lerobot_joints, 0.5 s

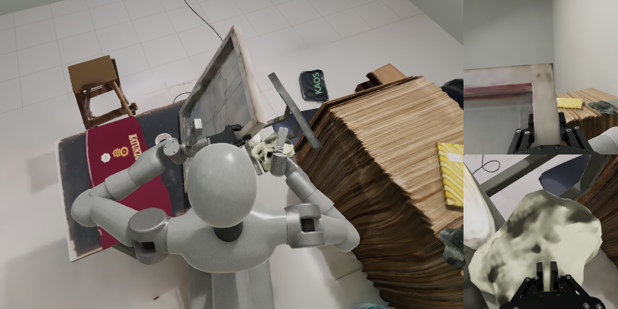R joints 7 40 -29 -111 82 33 -64, 459 -260 34, 63 -15 -76, -23 -97 0, 11. L joints -54 50 63 -123 -74 -4 -18, 327 -80 439, 12 -96 23, -99 -13 -2, 31. Camera -192 3 1244, 48 -3 -88, -7 -100 0
{"right_j1.pos": 7.3, "right_j2.pos": 39.8, "right_j3.pos": -29.1, "right_j4.pos": -110.9, "right_j5.pos": 82.5, "right_j6.pos": 33.2, "right_j7.pos": -64.3, "right_grip.pos": 15, "left_j1.pos": -54.1, "left_j2.pos": 50.3, "left_j3.pos": 63.0, "left_j4.pos": -122.9, "left_j5.pos": -73.7, "left_j6.pos": -3.6, "left_j7.pos": -17.8, "left_grip.pos": 44}

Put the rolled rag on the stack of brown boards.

{"right_j1.pos": 7.5, "right_j2.pos": 44.8, "right_j3.pos": -25.7, "right_j4.pos": -117.3, "right_j5.pos": 86.7, "right_j6.pos": 37.5, "right_j7.pos": -63.2, "right_grip.pos": 0, "left_j1.pos": -54.1, "left_j2.pos": 50.3, "left_j3.pos": 63.0, "left_j4.pos": -122.9, "left_j5.pos": -73.7, "left_j6.pos": -3.6, "left_j7.pos": -17.8, "left_grip.pos": 0}
